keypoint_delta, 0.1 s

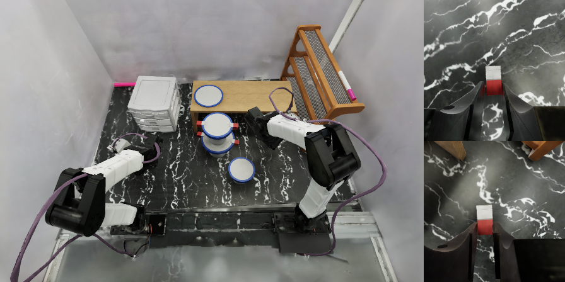R 260 778 448, 62 71 35, 56 -8 -83, 18. L -344 792 347, -73 62 30, 40 3 91, 18. Camera 846, -2 86 51, 100 2 0

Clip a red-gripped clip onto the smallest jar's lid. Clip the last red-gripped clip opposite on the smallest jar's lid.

R506440476473535459462530498 L528465480555538500556536540
